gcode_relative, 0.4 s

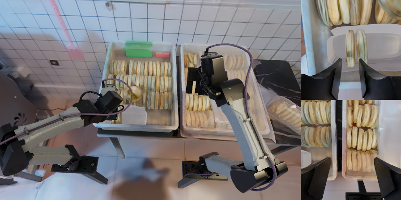R 282 -243 296, 72 -1 -69, -1 -100 1, 83. L 226 151 128, 64 0 -77, -1 -100 -1, 33. Camera -159 -44 922, 51 1 -86, 4 -100 2

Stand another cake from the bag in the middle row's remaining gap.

T1 G91 G1 X-10.5 Y-8.5 Z3.8 A0.0 B0.4 C0.1 S83.8
T2 G91 G1 X0.1 Y0.5 Z0.0 A0.0 B0.0 C-0.3 S32.9
